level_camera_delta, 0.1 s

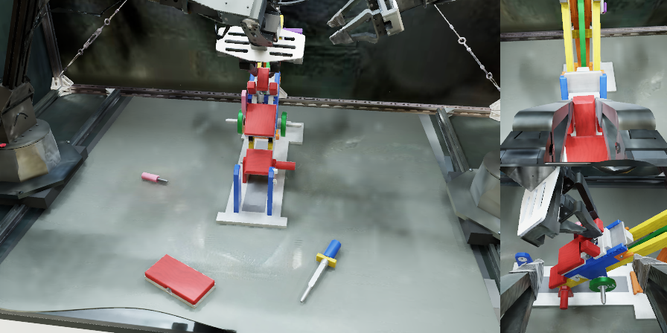R 149 274 834, -91 39 11, 10 -3 99, 66. L 25 365 867, 9 70 70, 99 3 -16, 21. Camera 587, 0 56 83, 100 0 0

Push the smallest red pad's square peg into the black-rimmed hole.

R500500500500500500501 L500502503500500500479
